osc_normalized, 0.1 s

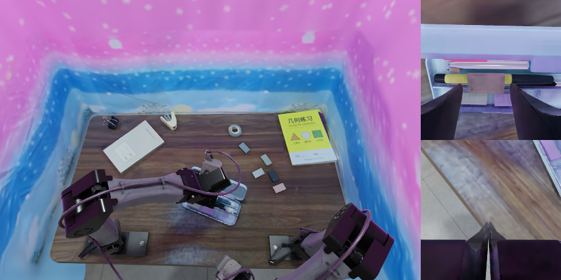R -64 -41 57, 58 68 -45, 77 -63 5, 0. L 158 24 35, 38 -12 -92, -33 -94 -1, 56. Camera -90 -18 891, 49 2 -87, 3 -100 -1

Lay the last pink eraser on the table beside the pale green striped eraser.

[0.000, 0.000, 0.000, 0.000, 0.000, 0.000, 1.00, -0.003, 0.004, -0.009, 0.014, 0.003, -0.003, -0.30]
